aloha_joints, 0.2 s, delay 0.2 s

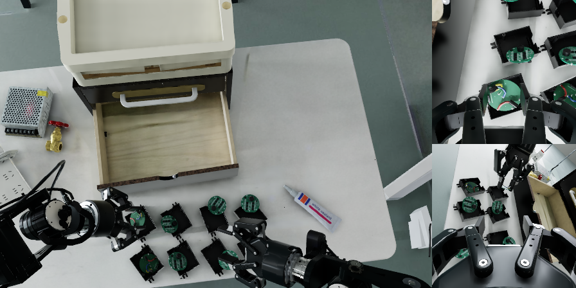R joints 22 -43 23 113 3 -9 -6, 281 -53 151, 40 74 -53, 84 -6 54, 61. L joints -63 27 10 -68 -53 9 29, 365 135 52, 9 -50 -86, -99 -16 0, 43. Camera 193 -29 1048, 32 -3 -95, -10 -100 0
[-1.091, 0.471, 0.180, -1.195, -0.928, 0.158, 0.512, 0.49, 0.382, -0.757, 0.402, 1.977, 0.053, -0.160, -0.111, 0.70]

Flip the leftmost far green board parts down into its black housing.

[-1.061, 0.427, 0.191, -1.123, -0.916, 0.123, 0.521, 0.36, 0.382, -0.760, 0.403, 1.978, 0.054, -0.160, -0.109, 0.71]
